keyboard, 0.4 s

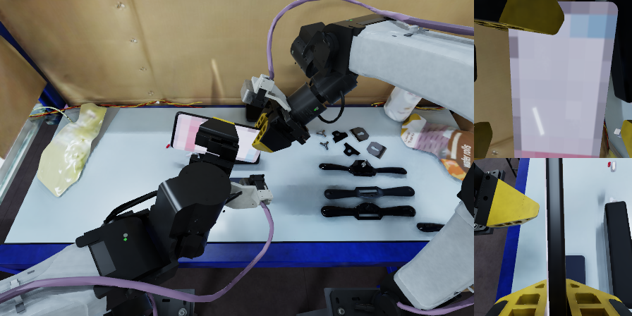R 41 403 294, -71 67 -24, -7 27 96, 8. L -35 381 260, 17 28 94, -24 94 -24, 94. Camera 562, 0 84 54, 100 0 0

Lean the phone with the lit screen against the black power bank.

R> d14 f11 s3 l4 x8 L> a22 r21 s23 k3 q4
